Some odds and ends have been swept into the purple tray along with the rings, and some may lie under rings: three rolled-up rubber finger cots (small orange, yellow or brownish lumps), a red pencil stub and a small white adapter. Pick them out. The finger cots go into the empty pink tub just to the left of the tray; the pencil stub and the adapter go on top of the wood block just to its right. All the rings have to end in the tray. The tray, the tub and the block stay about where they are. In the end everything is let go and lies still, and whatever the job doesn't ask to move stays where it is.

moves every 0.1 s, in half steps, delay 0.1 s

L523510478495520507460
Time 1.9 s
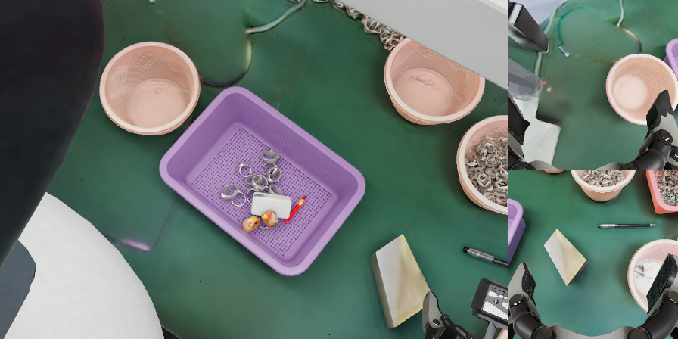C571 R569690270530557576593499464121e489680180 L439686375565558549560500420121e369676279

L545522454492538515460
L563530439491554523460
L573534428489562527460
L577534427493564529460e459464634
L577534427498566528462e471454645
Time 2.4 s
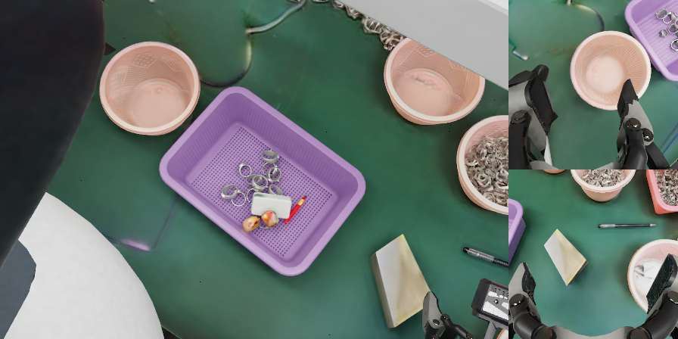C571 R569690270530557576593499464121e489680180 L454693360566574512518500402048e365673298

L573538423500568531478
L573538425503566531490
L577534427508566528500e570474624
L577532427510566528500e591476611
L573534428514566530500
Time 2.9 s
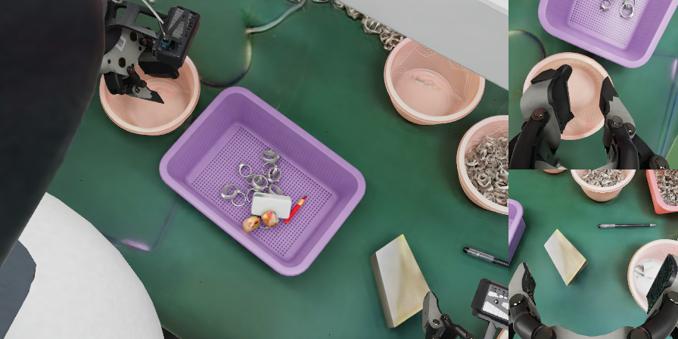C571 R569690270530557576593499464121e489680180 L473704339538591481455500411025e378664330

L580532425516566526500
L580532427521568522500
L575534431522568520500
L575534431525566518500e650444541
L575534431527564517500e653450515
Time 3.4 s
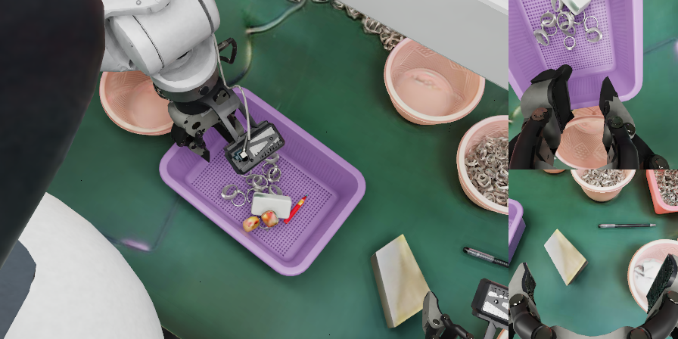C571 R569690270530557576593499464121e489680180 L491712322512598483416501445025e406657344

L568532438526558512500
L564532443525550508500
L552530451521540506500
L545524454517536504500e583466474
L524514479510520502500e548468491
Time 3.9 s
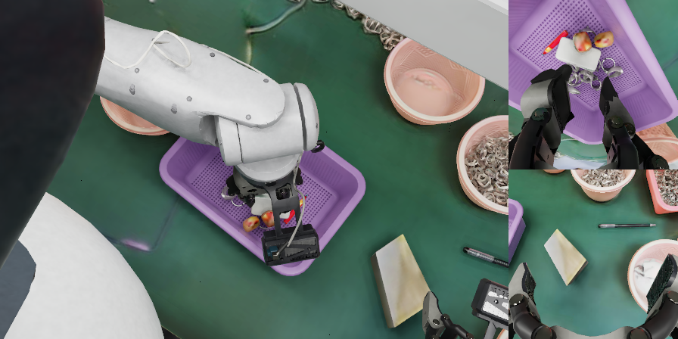C571 R569690270530557576593499464121e489680180 L506720307501600500401501487025e432650340

L508502501506506500500
L500500506
hold
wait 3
L500520500506506500500
L500538497510510502500
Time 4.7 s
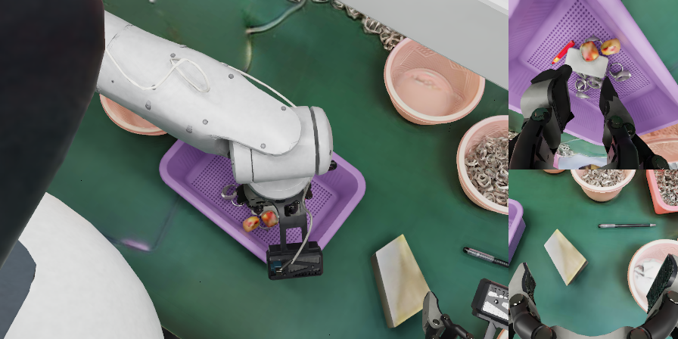C571 R569690270530557576593499464121e489680180 L507721308501600503401502489025e437648339

L496552493511512504500
L496556495511512501500
L497550500508508501500
L496544498e514496491
L499532498e516486497
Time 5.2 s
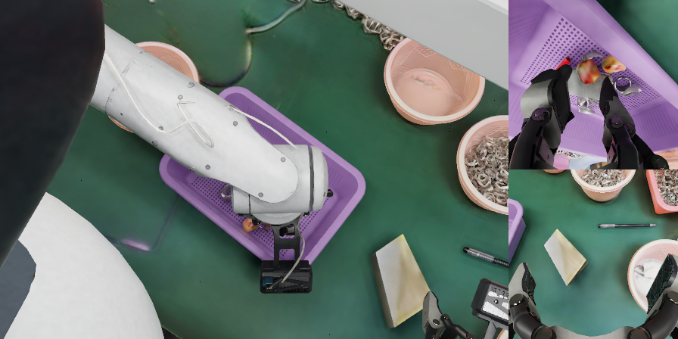C571 R569690270530557576593499464121e489680180 L507733307501600509400501497025e440649336

L500524506
L501512504503500500475
L500504500500500500475e506494500
L498504501500500500481
L498502501501500502483
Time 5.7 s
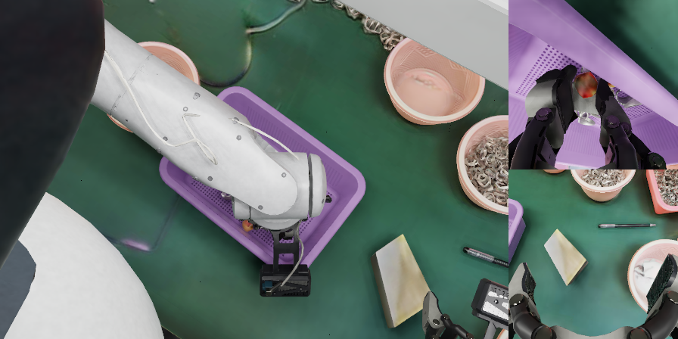C571 R569690270530557576593499464121e489680180 L507736307501600509400501497017e442647336

L498502501501500502483
L498502501500500500483
L498484501
L498466501
L503440500e515442524
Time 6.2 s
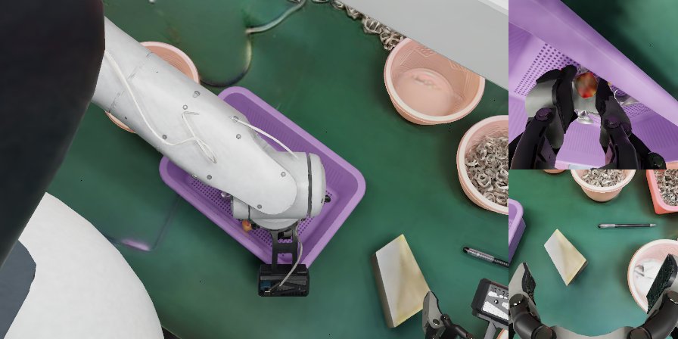C571 R569690270530557576593499464121e489680180 L506733307500600510400500497017e442645337

L506426500e519426526
L506450508
L502482506
hold
hold
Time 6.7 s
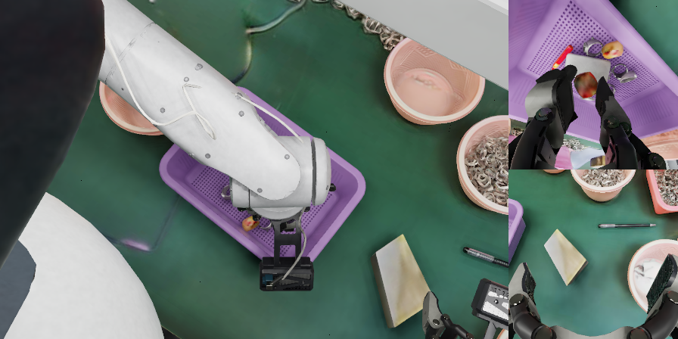C571 R569690270530557576593499464121e489680180 L507724307501600510400501497017e443635342

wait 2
L489474509498494501490
L476448521497488500490
L457438549496478498490
L438444566493472498490e429430565
L419466584492468496490e404440566
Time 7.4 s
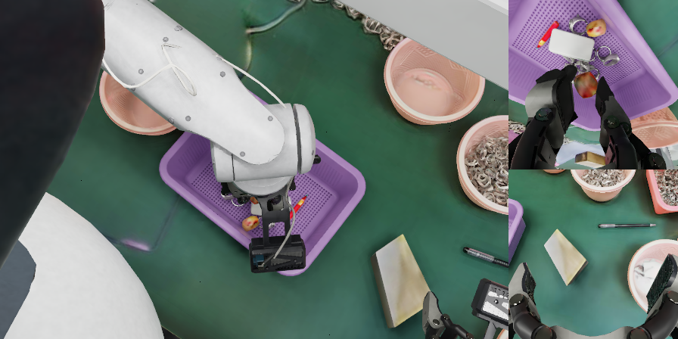C571 R569690270530557576593499464121e489680180 L496713317500600505402501479017e430628350

L408484593493470498490
L401500591492468499490
L404500588492466496490
L404500588492466496490
L403500587492468496490
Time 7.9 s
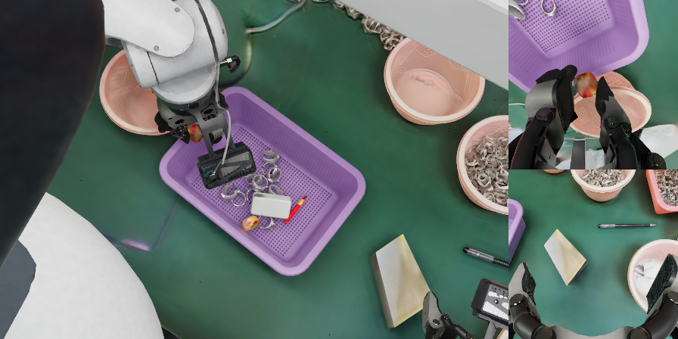C571 R569690270530557576593499464121e489680180 L474712337502600498411501455017e405622359

L414522578493472495490
L426542567495474497490
L451564538494484500490
L476578521497492500490
L488576502
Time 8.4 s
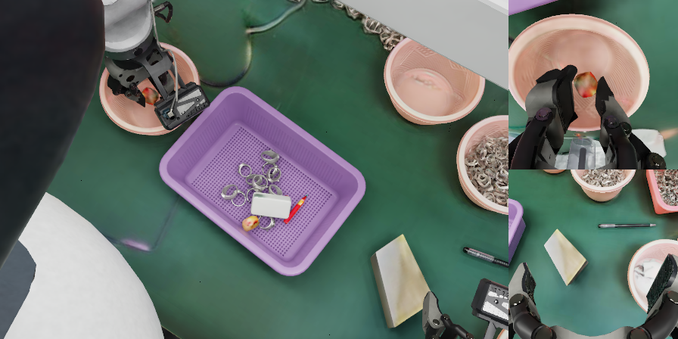C571 R569690270530557576593499464121e489680180 L460723351506600495420502440017e387624359

L493568498
L499552498
L499542498
L500522500501500502514
L499510498501500502510
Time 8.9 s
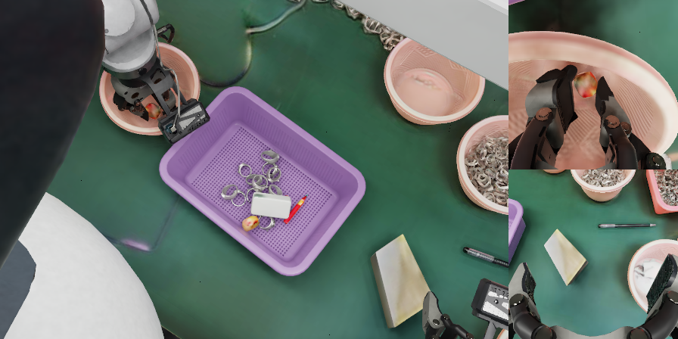C571 R569690270530557576593499464121e489680180 L459735351505600495420501440022e389630358

L502502499500500500508
hold
hold
hold
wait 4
R477510517494498502460 L500468500
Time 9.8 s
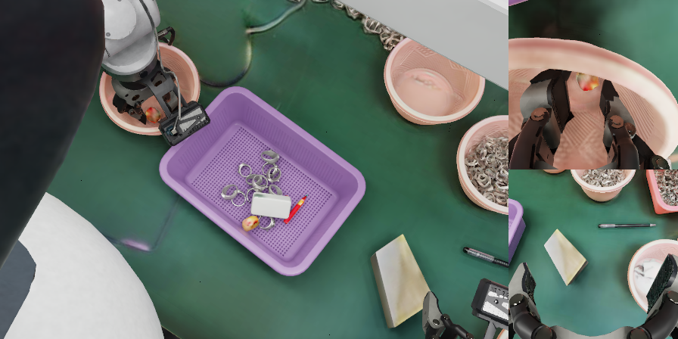C571 R568691271530558576593499464116e489681181 L459734351505600494420500440026e388628358

R456520532487494506460 L500438500
R429526552481490508462 L504402507499492496500
R418530561477488507481 L503386510498482494500
R404532573475484508492 L500398518493460488500
R401534575474484509500e556514529 L498416523489442483500
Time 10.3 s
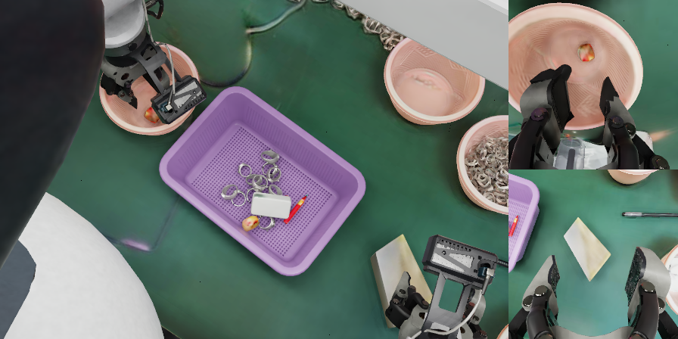C571 R553699281521573565595499470073e493682186 L459714351509599491430500428026e381621357

R398534578475484508500e565514540 L489440527487434482500
R400538574471484506500 L492450525490434479500
R400538574472484508500 L489462525493434480500
R401534578475486508500e718450557 L488466520493436480500
R422540560472484498500e719428574 L487470519495436478500e434498459
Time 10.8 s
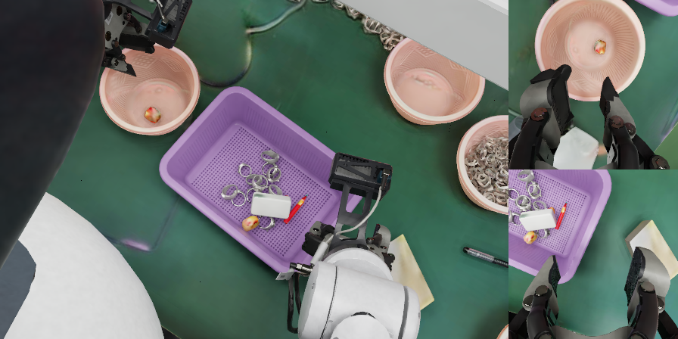C571 R523709302505589546598505480073e516681201 L457702359534594497490501401026e363616350

R445542549472484492500e660428606 L488472520499436477500e438496458
R449534548479488494500 L491484508500462487500
R452526548485492497500 L495494497500490497500
R450524543487494500500e521478587
R456520537492494499500e509482573
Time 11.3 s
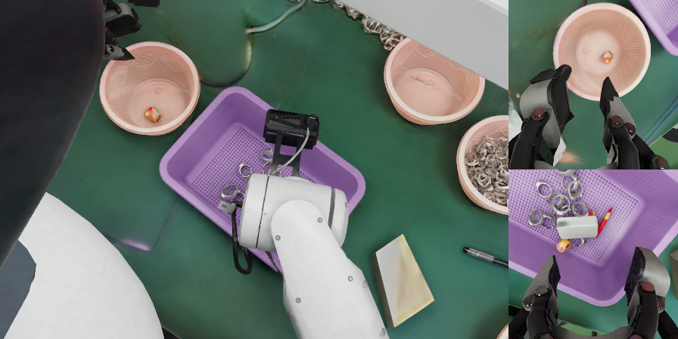C571 R511718311503595531599501487073e539672218 L455699360541591506512501401026e356616345

R477510525496496498500
R491502511
hold
hold
hold
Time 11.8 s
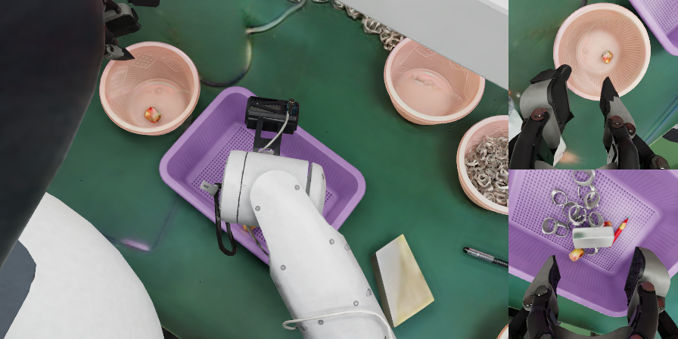C571 R508719314504595530599500489073e540671226 L455699360541591506512501401026e356616345

R497522500
R497542500
R495558497
R495562497498498501500e503498497
R495556497e507494499
R507548496
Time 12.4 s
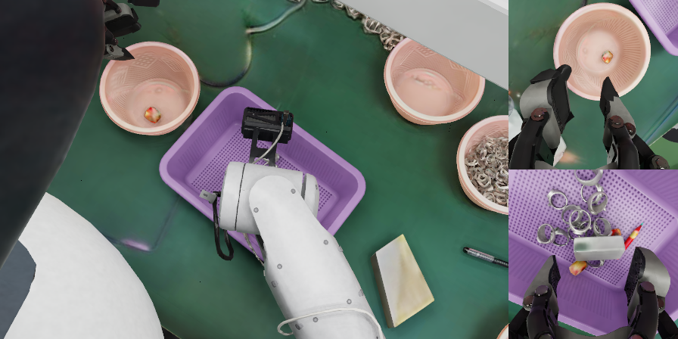C571 R506731315502595530599501490073e539672225 L455699360541591506512501401026e356616345

R506536498
R499530496
R496516498500498500473
R497506500500498500473e505496503
R497500500500498500482e505494503
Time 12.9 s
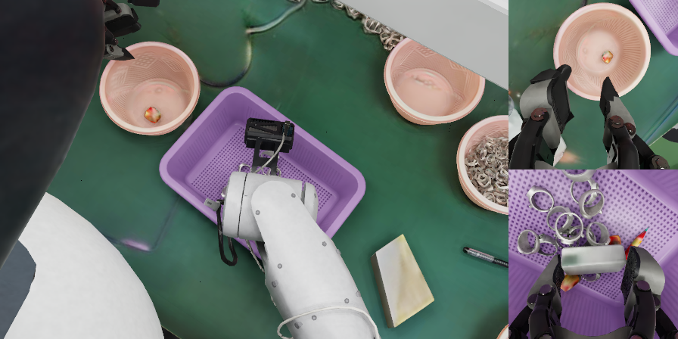C571 R507737315503595530599500490063e539672224 L455699360541591506512501401026e356616345

R502500499500500500483
R504500499500500500483
R504480499
R502460499
R501432504
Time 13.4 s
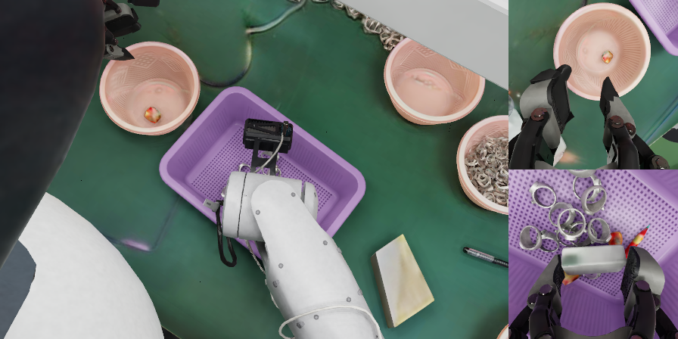C571 R507734314503596529600500490063e540671225 L455699360541591506512501401026e356616345

R502416506
R504442507e526472515
R504478507e516482510
hold
hold
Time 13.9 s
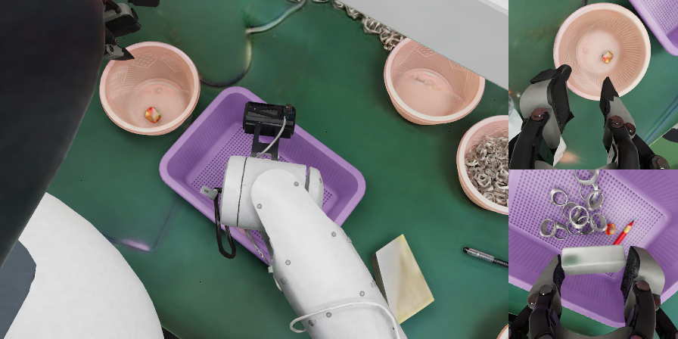C571 R507723314503595530600500490063e545665227 L455699360541591506512501401026e356616345

hold
R512476490494496500490
R524454482489490499490
R552440472482482497490
R572440458476476497490e570402506
R598460446474472491490
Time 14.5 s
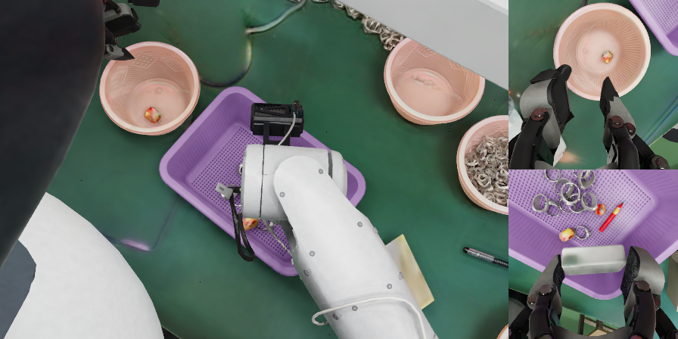C571 R513714307498599516600501503063e551657227 L455699360541591506512501401026e356616345

R616478439473470486490
R614494430468472487490e545404483
R614496430470472486490e537404488
R611494436473472483490
R605494438473474483490
